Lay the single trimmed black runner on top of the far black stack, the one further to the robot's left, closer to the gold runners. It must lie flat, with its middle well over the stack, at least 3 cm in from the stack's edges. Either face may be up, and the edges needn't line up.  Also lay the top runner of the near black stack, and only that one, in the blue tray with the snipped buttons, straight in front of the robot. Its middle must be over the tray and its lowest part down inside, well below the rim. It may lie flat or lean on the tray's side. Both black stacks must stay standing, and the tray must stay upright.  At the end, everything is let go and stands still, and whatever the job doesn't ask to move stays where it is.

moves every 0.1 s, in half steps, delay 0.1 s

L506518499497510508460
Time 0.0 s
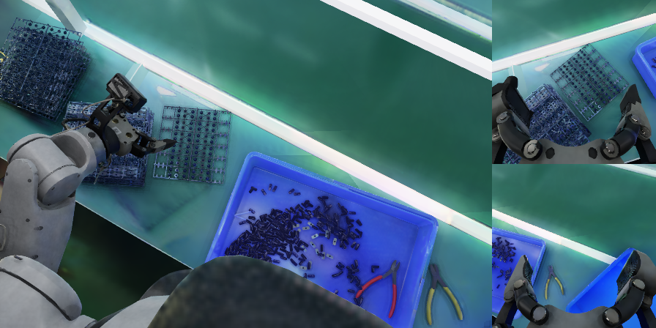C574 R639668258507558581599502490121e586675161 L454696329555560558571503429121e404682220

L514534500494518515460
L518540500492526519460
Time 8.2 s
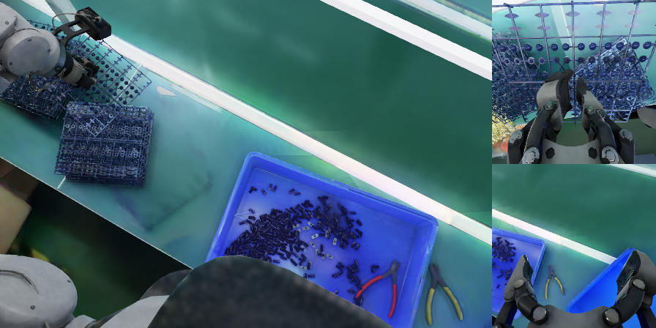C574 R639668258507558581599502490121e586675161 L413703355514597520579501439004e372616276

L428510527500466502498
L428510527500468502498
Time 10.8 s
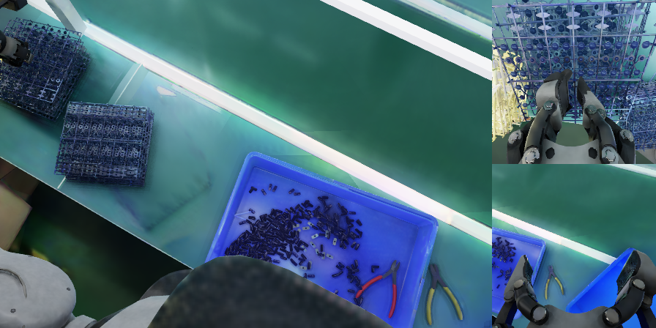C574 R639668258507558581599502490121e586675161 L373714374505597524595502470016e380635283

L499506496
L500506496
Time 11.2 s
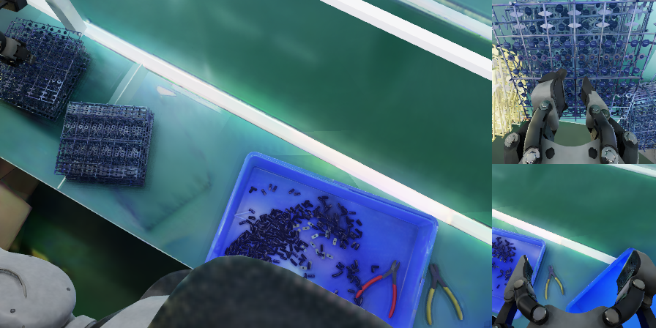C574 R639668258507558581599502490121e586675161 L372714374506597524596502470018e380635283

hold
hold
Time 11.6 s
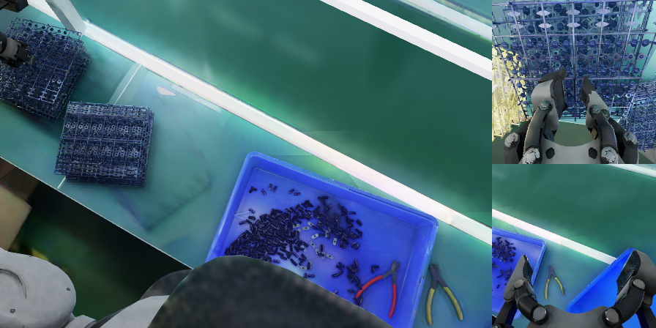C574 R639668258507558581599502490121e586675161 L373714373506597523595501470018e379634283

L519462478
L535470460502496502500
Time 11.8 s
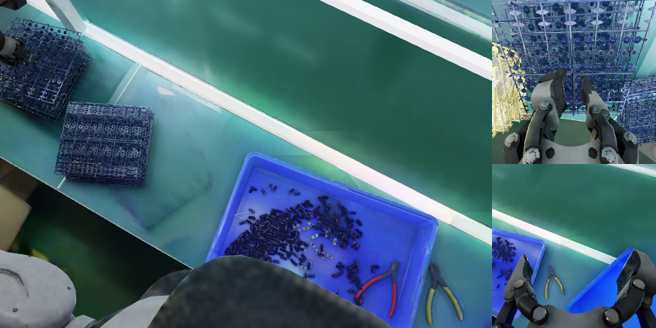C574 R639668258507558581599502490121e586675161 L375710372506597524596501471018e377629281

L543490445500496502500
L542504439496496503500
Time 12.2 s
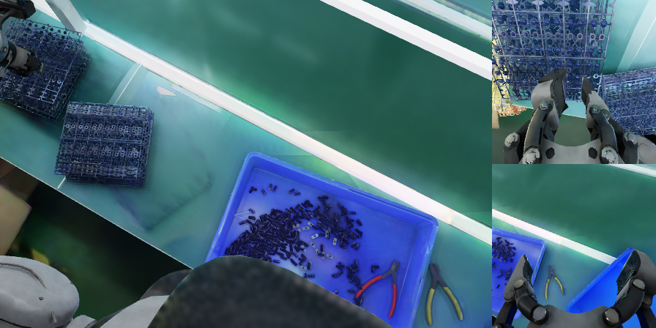C574 R639668258507558581599502490121e586675161 L385708362505597525597501477018e372614276

L544508439498494502500
L546508441498492500500
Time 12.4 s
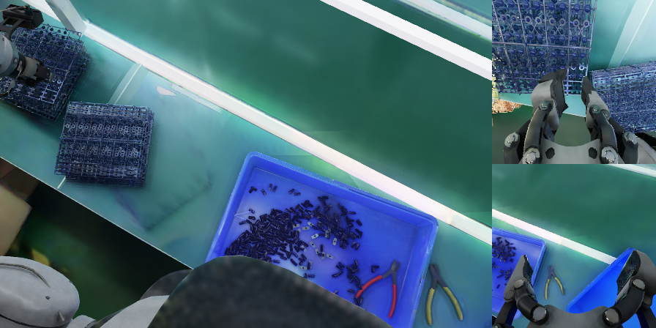C574 R639668258507558581599502490121e586675161 L390709357504597525598501479018e372608274

L546508441498492500500
L547506443498492500500
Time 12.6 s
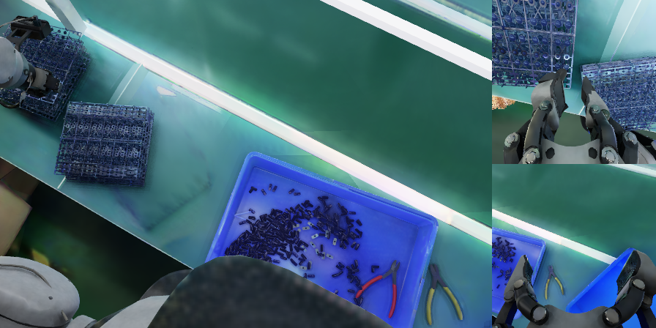C574 R639668258507558581599502490121e586675161 L394710351503597524599501483018e373604273

L549504444500492500500
L551502446500492500500
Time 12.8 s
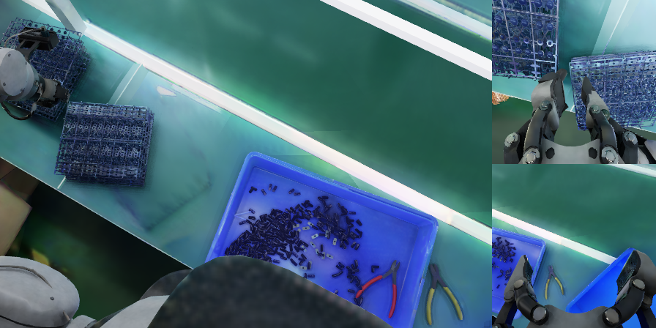C574 R639668258507558581599502490121e586675161 L399711345503597525599501486018e373601272

L551504444498494500500
L551504446500494500500e506478497
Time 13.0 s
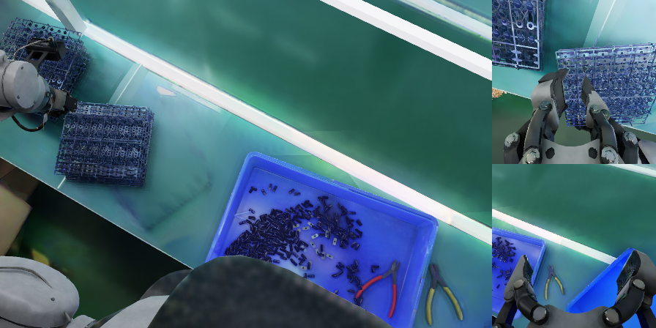C574 R639668258507558581599502490121e586675161 L404711340502597524599501489018e373599271

L546506451e506482499
L538506456500498500500
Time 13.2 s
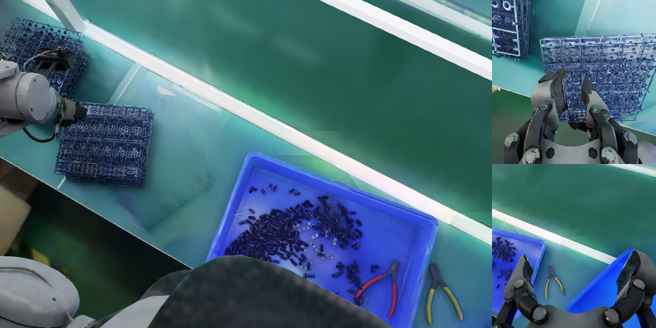C574 R639668258507558581599502490121e586675161 L409712335501597525600501491018e374597271

L531506466
L515504480
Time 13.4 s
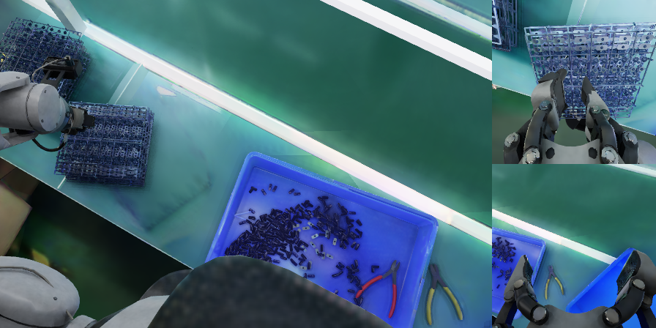C574 R639668258507558581599502490121e586675161 L412713331501597525600501492018e374597271

L514504486
L514506486
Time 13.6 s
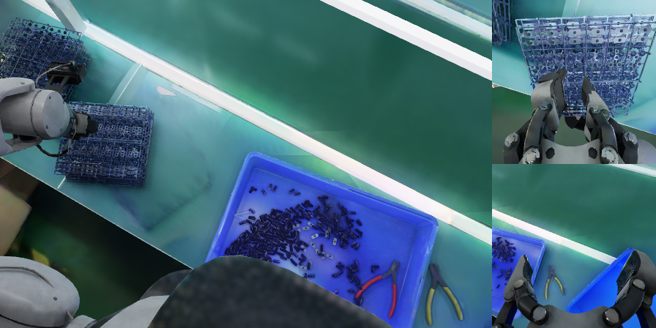C574 R639668258507558581599502490121e586675161 L413713330501597525600501492018e374597271

L516508482
L514508486
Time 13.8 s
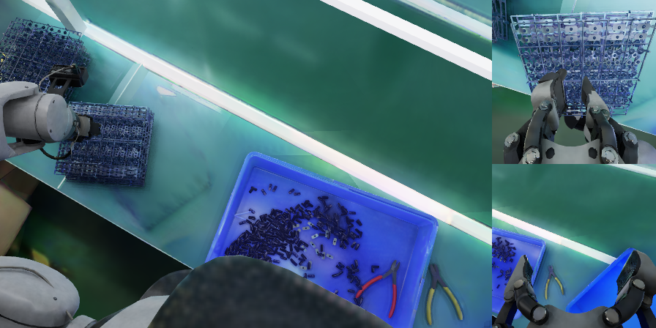C574 R639668258507558581599502490121e586675161 L415714328501597525600501492018e374597271

L511506489
L509506489
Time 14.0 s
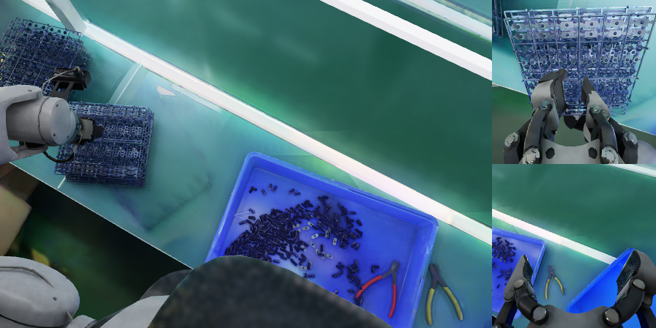C574 R639668258507558581599502490121e586675161 L416714327501597525600501492018e373598271

L507504491
L505508491
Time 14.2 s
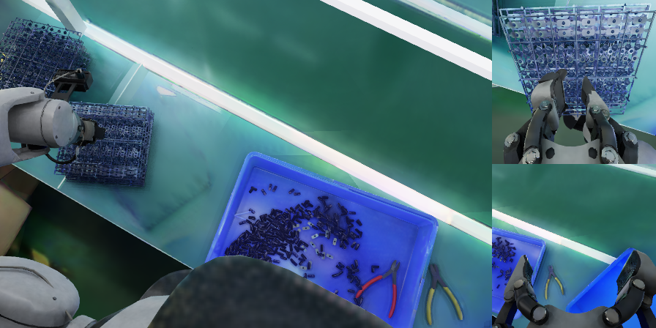C574 R639668258507558581599502490121e586675161 L416715327501597525600501491018e373598272

L505510495
L503510494
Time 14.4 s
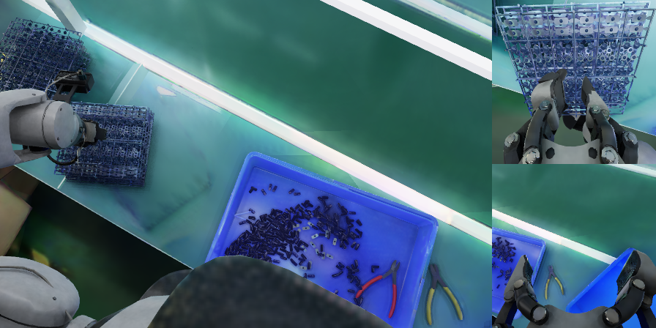C574 R639668258507558581599502490121e586675161 L417716326502597525600500492018e373599272

L500506496
hold
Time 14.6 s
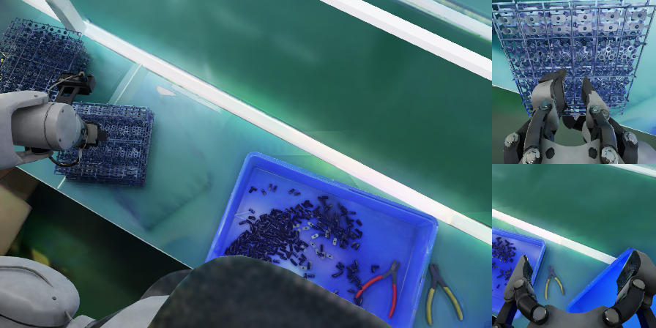C574 R639668258507558581599502490121e586675161 L417716326502597525600500492018e373599272

hold
hold
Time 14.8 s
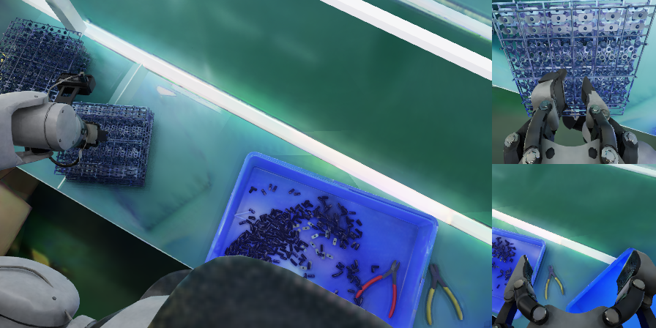C574 R639668258507558581599502490121e586675161 L417716326502597525600500492018e373600272

L498516498
L498530498
L496528498
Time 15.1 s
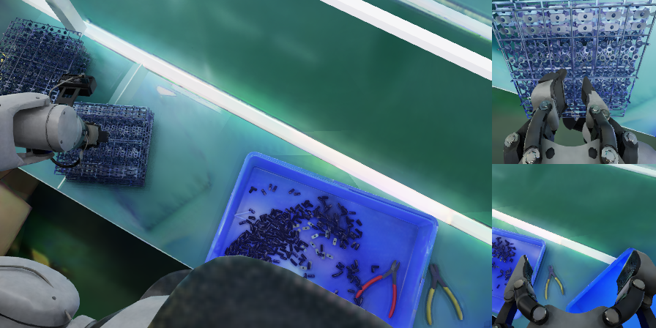C574 R639668258507558581599502490121e586675161 L417719326502597525600500491018e373601273

L496516500
L498508502500500500482
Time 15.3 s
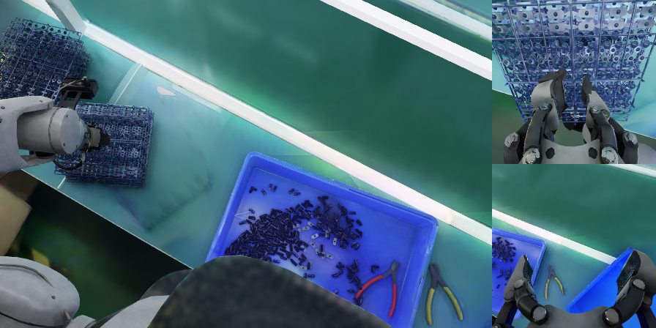C574 R639668258507558581599502490121e586675161 L417720326502597525600500491018e373603273

L498506498498500500482
L499504496498498500492
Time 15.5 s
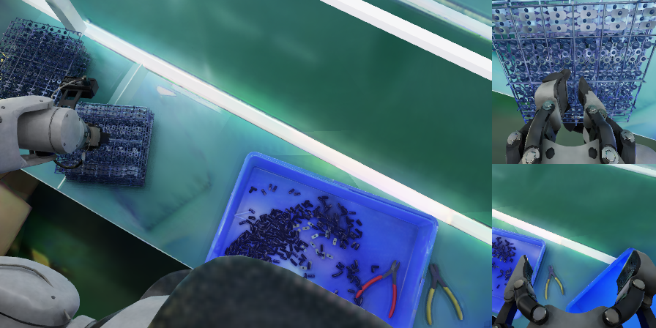C574 R639668258507558581599502490121e586675161 L417720326502597525600500491004e373603273

L499504496
L499504496
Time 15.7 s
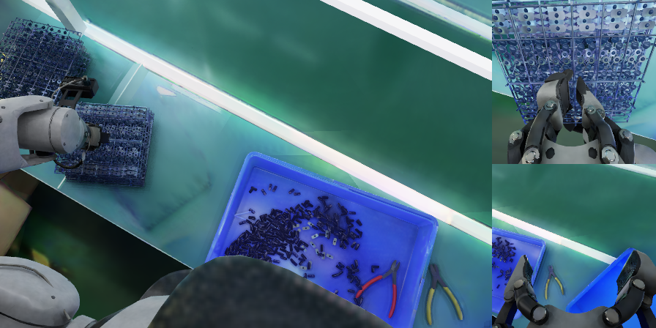C574 R639668258507558581599502490121e586675161 L417720326502597525600500492004e373603273

L499504496
L499492496
L499482496
L498460498
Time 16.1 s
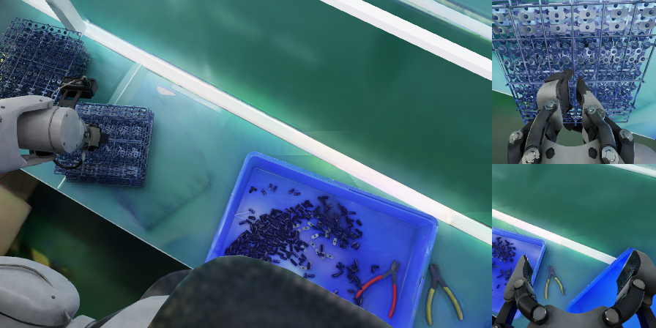C574 R639668258507558581599502490121e586675161 L417719325501597524600500492004e373601273

L500442502
L500458504
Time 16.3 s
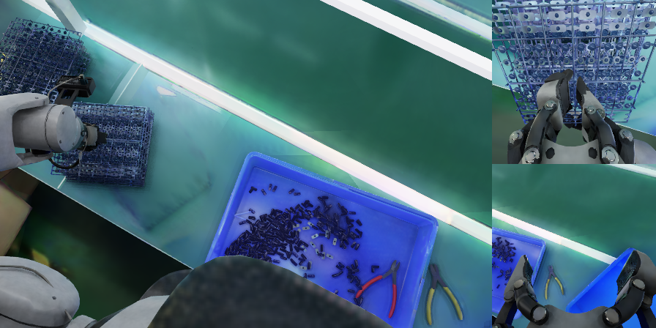C574 R639668258507558581599502490121e586675161 L416714325501597524600501492004e374598271

L503482506
L504496500
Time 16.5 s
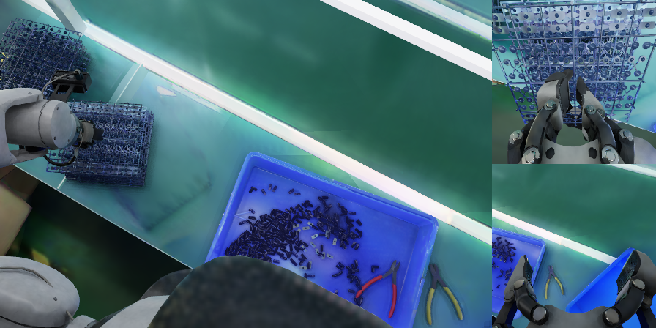C574 R639668258507558581599502490121e586675161 L416713325501597524600501492004e374596271

L504496502
L502496502
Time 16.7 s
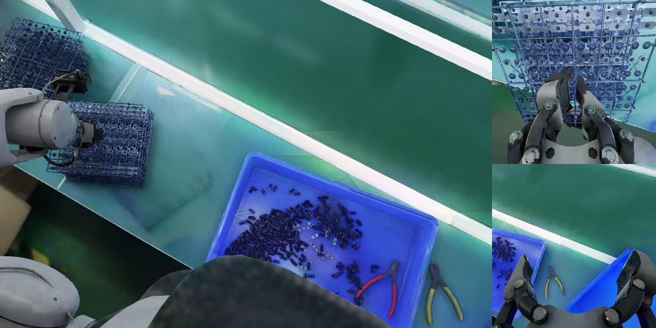C574 R639668258507558581599502490121e586675161 L417712326501597524600500492004e374596271

L502496502
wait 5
L528500487
L554498474
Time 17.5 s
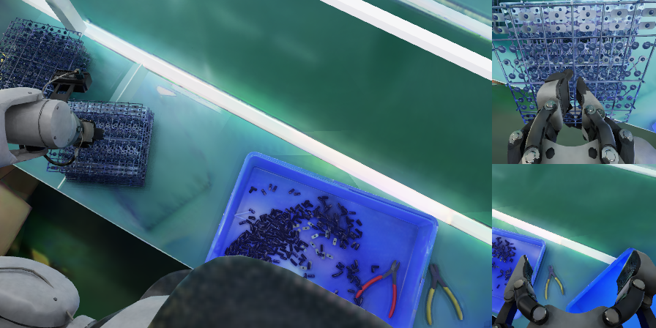C574 R639668258507558581599502490121e586675161 L418712325500597525600502493004e374597271

L575500467498504498498
L573500467500514498498
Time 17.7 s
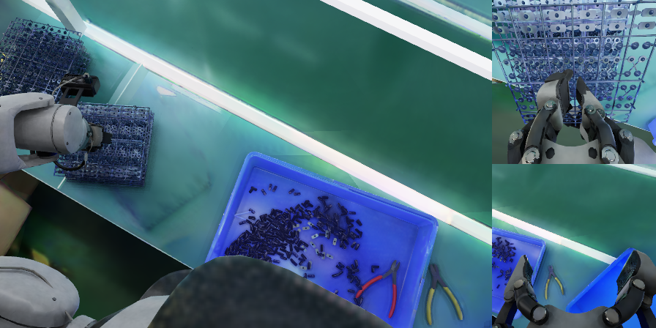C574 R639668258507558581599502490121e586675161 L424712322500597524600502492004e373599272

L573502467500524498498
L569504464498528498498
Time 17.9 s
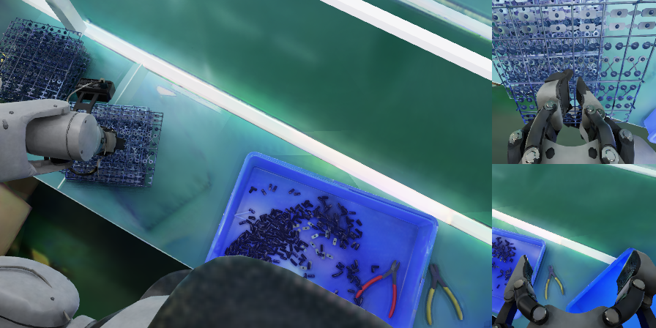C574 R639668258507558581599502490121e586675161 L432711319503597525599501484004e373603273

L571504465498530498498
L567504464498532500498
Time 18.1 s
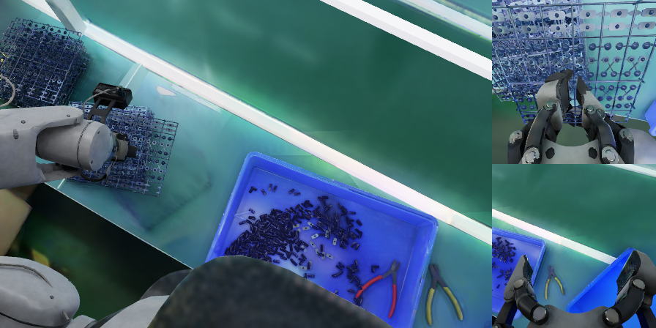C574 R639668258507558581599502490121e586675161 L438711316505597524596501473004e373607275

L569504464498534498498
L569506466498536498498
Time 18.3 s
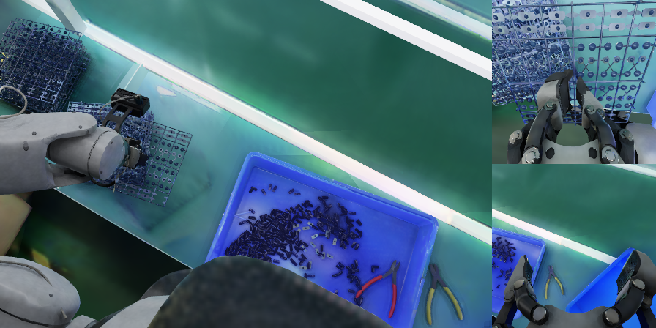C574 R639668258507558581599502490121e586675161 L445712312508597523592501461004e373614276

L571506465498538498498
L573506465498538498498
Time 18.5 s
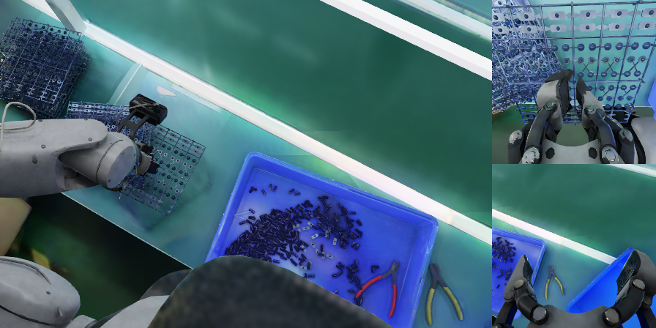C574 R639668258507558581599502490121e586675161 L451712309511597521586501449004e373622276

L568504468500536496498
L562504472500534496498
